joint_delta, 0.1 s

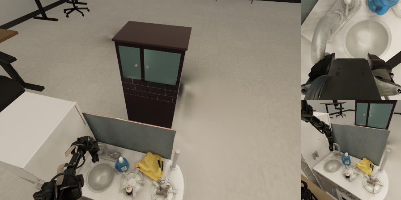R joints 34 33 -1 2 57 73, 322 217 148, 1 0 -100, -64 -77 -1, 52. Camera 126 -159 902, 63 25 -73, 36 -93 0

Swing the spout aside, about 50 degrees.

R510512478499516531500
